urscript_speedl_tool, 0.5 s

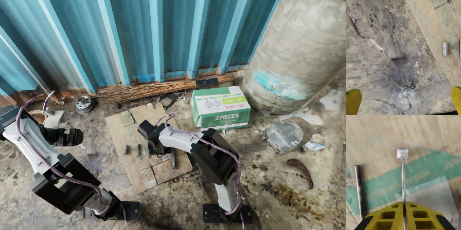R -40 833 359, -2 98 20, 100 1 4, 3. L -387 643 320, 17 91 37, 98 -17 -3, 94. Camera 855, 2 82 56, 100 -3 0

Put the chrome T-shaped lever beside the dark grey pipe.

speedl(in_tool([0.000, 0.001, 0.002, 0.00, 0.00, 0.00]), a=5) # right
rq_move(255) # right
speedl(in_tool([0.000, 0.000, 0.000, 0.00, 0.00, 0.00]), a=5) # left
rq_move(0) # left
